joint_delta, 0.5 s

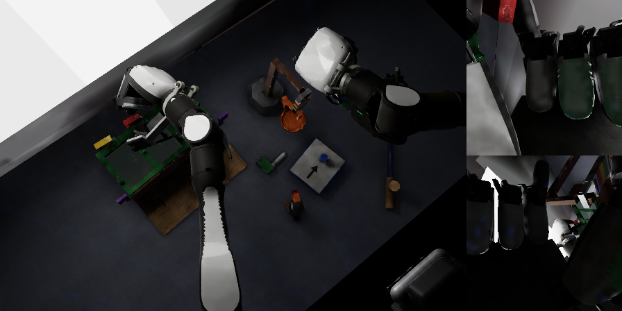R joints 6 -58 46 -55 -64 -25, 450 -204 227, 0 0 -100, -100 -1 0, 70, tips 26 121 72, 30 27 78, 19 75 5, 35 73 -7, 50 72 -24. L joints 15 -109 122 67 32 34, 656 124 106, 9 19 -98, 98 -20 5, 24, tips 39 -103 66, 38 -53 68, 19 -76 8, 34 -74 -5, 46 -74 -24. Camera 274 178 1218, 17 -14 -97, -62 -78 0

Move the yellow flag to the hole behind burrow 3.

R500500500500500500505t500499500 L477517465484527525508t500500500i500500500
